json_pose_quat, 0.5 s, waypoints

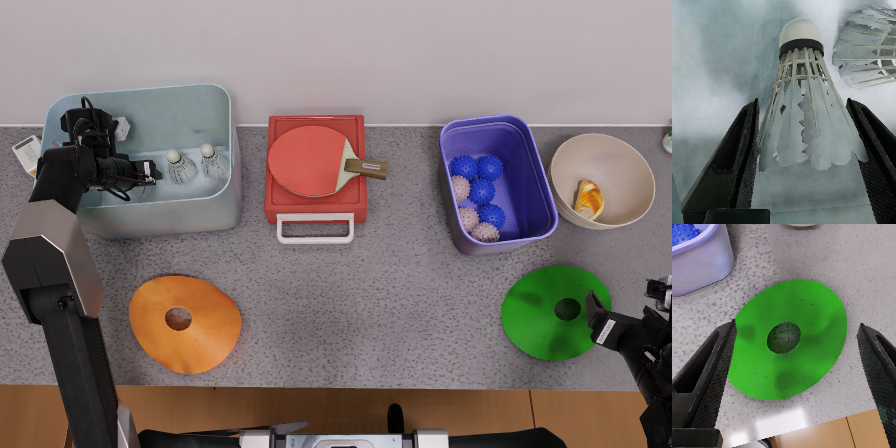R 248 -403 209, 71 -20 -67, -27 -96 0, 74. L 533 392 55, 39 -7 -92, 8 -99 11, 57. Camera 121 6 873, 36 0 -93, 0 -100 0
{"right": {"position": [0.248, -0.403, 0.209], "rotation": [0.056, 0.906, -0.125, 0.400], "gripper": 0.074}, "left": {"position": [0.533, 0.392, 0.055], "rotation": [0.044, 0.978, 0.048, 0.196], "gripper": 0.057}}

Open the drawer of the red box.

{"left": {"position": [0.513, 0.371, 0.120], "rotation": [0.053, 0.975, 0.031, 0.212], "gripper": 0.074}}
